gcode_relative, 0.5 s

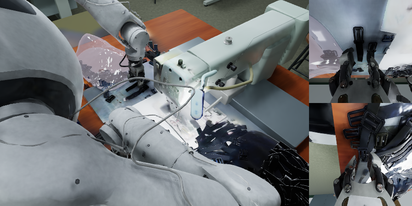R 193 -72 17, 7 9 -99, 97 23 8, 34. L 423 243 23, 0 0 -100, 1 -100 0, 37. Camera 50 -396 720, 39 53 -75, 81 -59 0

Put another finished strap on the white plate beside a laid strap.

T1 G91 G1 X0.8 Y-0.2 Z-2.5 A-0.1 B-0.1 C0.0 S31.2
